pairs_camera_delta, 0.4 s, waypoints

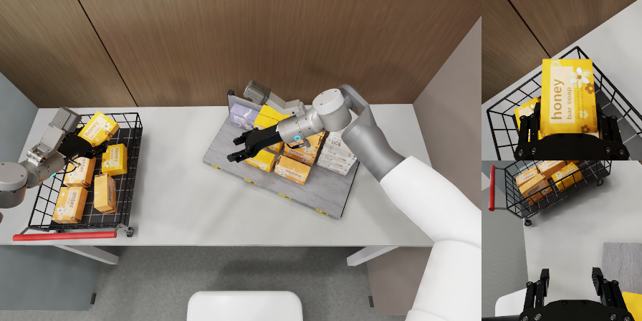R -14 -29 755, -80 28 53, 23 -67 70, 57. L -401 -64 811, 23 -44 87, 83 55 6, 63. Camera 879, -3 -45 -89

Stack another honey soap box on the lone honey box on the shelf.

R: position x=-60 y=-8 z=-76 rotation rx=-9.8 ry=-11.5 rz=-1.9 grip=+1 | L: position x=+86 y=+21 z=-44 rotation rx=+11.3 ry=+0.1 rz=+28.4 grip=-41
